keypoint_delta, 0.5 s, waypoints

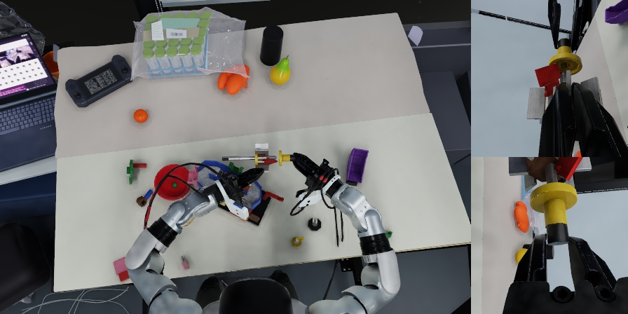R 147 838 317, -69 13 71, -1 -99 17, 16. L 54 838 281, 88 0 47, 9 98 -18, 3. Camera 1021, -1 93 36, 100 1 0

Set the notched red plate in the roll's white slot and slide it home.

R527510496505479508508512505 L501500499498497501499506500
